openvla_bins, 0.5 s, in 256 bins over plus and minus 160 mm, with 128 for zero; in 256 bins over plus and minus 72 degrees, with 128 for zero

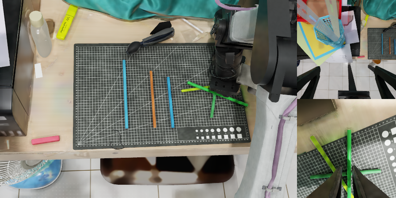R 199 -23 918, 16 47 87, -30 86 -41, 16. L -323 -91 435, -14 -7 99, 99 -3 13, 90. Camera 845, 11 -40 -91

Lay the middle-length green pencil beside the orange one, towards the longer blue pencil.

129 128 128 128 127 128 43 128 128 128 128 128 128 255
